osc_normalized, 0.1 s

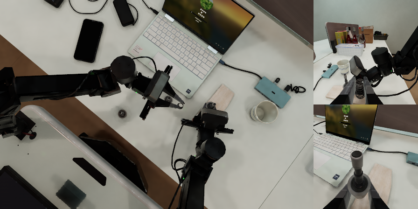R 480 -195 73, 84 42 -34, 44 -90 0, 26. L 401 -110 216, 18 -98 0, -98 -18 0, 13. Camera 294 -110 889, 10 7 -99, 62 -78 0

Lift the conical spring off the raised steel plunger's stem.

[0.079, -0.022, -0.026, -0.001, -0.001, -0.023, 1.00, 0.049, -0.008, -0.006, 0.000, 0.004, 0.044, 0.84]
